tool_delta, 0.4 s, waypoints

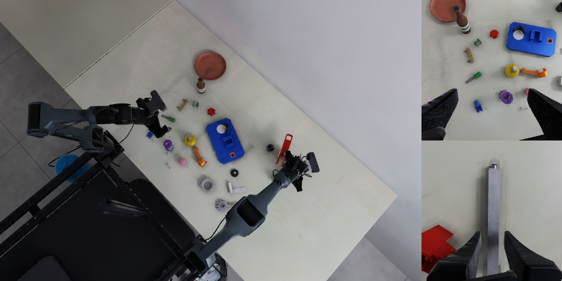R 337 1288 218, 20 98 5, 23 0 -97, 33. L -191 1115 397, 40 88 25, 54 -1 -84, 100. Camera 1337, 0 96 27, 100 0 0

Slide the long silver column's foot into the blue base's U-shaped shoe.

R498502533499499500499 L500500500500500500500
